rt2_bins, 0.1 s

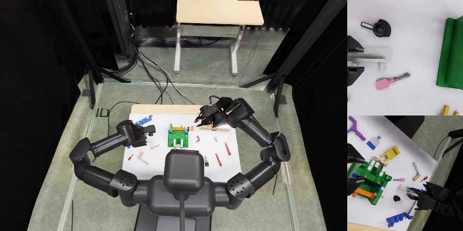R 390 -96 327, -18 60 -78, 89 43 13, 20. L 376 242 49, 4 -26 -96, -99 -15 0, 22. Camera -88 36 1337, 46 1 -89, 3 -100 1

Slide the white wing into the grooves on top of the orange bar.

0 128 128 128 128 128 128 204 128 127 124 128 128 128 201
